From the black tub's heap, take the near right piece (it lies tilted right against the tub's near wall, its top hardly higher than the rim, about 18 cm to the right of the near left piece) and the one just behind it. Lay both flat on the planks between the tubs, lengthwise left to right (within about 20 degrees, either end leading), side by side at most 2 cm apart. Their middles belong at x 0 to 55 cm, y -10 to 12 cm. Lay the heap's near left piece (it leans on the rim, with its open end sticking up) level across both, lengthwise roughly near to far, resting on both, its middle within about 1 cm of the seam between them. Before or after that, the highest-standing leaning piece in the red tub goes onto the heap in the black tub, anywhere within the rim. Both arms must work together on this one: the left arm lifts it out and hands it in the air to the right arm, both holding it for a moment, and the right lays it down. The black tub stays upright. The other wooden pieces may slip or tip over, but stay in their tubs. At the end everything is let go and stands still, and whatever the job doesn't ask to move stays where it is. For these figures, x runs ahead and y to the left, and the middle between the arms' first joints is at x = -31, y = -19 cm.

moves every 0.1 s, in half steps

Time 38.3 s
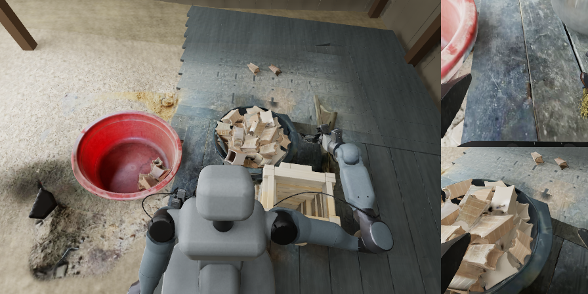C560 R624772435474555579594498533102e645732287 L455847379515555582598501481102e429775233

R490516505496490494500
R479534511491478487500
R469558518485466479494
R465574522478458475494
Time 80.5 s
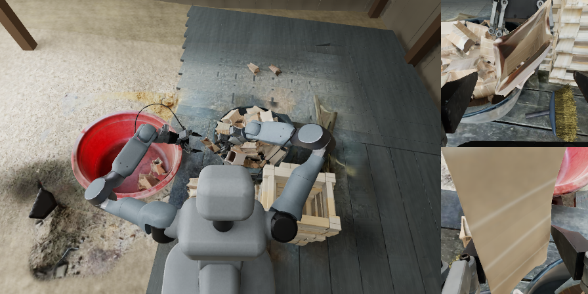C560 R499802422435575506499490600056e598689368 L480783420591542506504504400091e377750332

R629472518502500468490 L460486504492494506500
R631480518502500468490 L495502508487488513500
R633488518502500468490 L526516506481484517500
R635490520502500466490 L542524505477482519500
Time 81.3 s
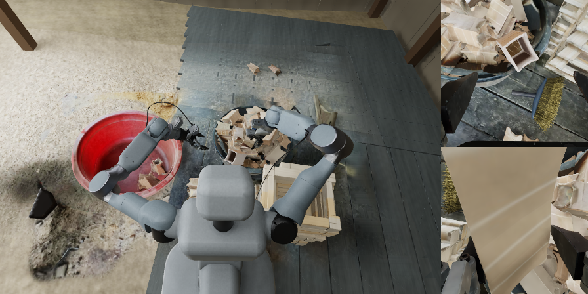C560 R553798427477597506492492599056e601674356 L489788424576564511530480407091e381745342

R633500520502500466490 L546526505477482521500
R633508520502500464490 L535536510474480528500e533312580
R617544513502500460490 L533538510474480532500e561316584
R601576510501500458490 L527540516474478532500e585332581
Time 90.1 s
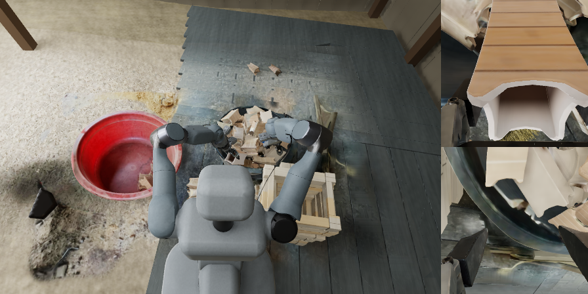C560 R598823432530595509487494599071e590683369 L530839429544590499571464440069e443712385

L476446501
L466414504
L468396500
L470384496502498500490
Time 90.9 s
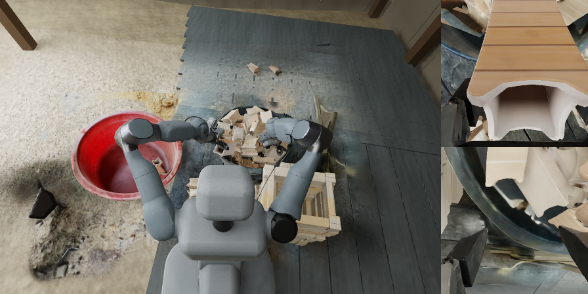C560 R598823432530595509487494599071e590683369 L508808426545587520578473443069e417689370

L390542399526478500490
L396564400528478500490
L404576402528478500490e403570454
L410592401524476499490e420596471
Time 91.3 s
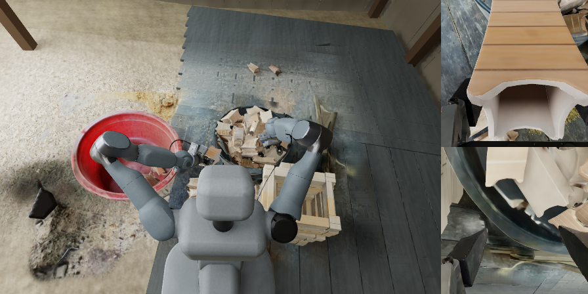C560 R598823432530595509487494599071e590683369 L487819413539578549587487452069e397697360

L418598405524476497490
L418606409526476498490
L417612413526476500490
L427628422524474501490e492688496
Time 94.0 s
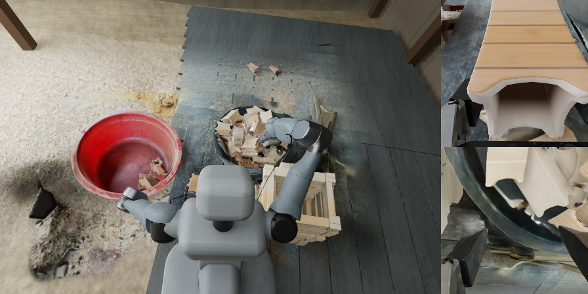C560 R598823432530595509487494599071e590683369 L465879393515542590599499484069e397778336

L498500500500498500524
L498498500500498500524
L498498500500500500520e489502479
L500500498500500500506e489502481
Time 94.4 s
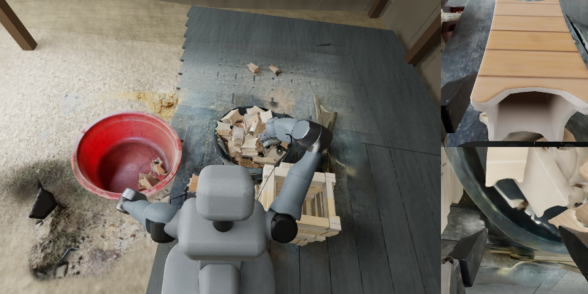C560 R598823432530595509487494599071e590683369 L465879393514542590599499485091e395778335

L496472496
L500438500
L488404501e435446460
L478384499e422432443
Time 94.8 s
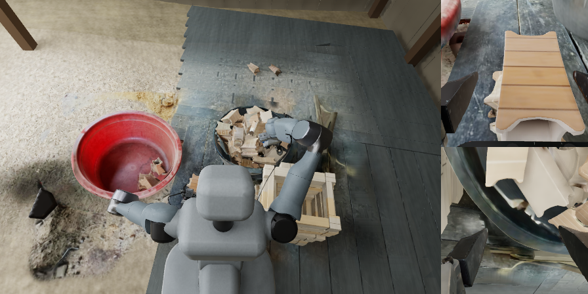C560 R598823432530595509487494599071e590683369 L462865393514542590599501485091e387770330

L454386497
L450388499
L456418501
L472444498e465446458
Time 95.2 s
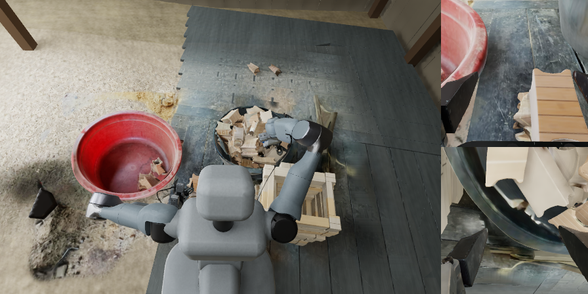C560 R598823432530595509487494599071e590683369 L452846393514541590599500485091e375755321

L490474497e482476469
L496492498
L504500498
L502502498
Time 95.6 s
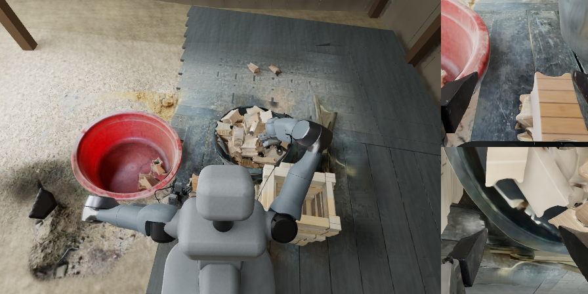C560 R598823432530595509487494599071e590683369 L450844393514542590599499485091e373752318

hold
hold
hold
hold
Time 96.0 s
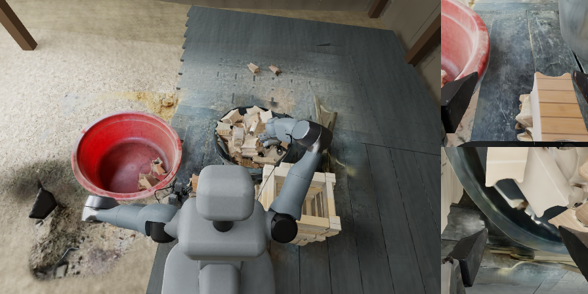C560 R598823432530595509487494599071e590683369 L451844393514542590599499485091e373752318

hold
hold
hold
hold
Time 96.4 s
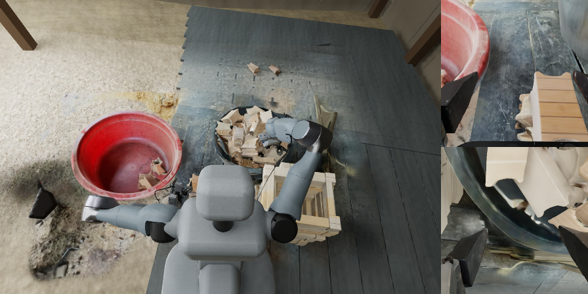C560 R598823432530595509487494599071e590683369 L451844393514542590599499485091e373752318

hold
hold
hold
hold
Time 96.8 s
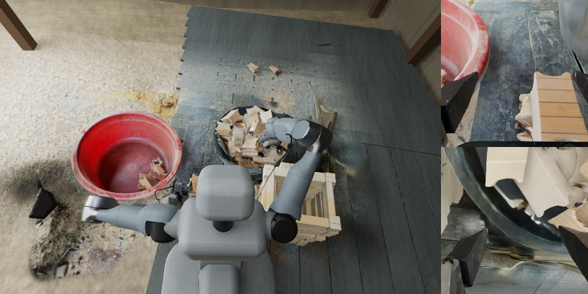C560 R598823432530595509487494599071e590683369 L451844393514542590599499485091e373752318

done
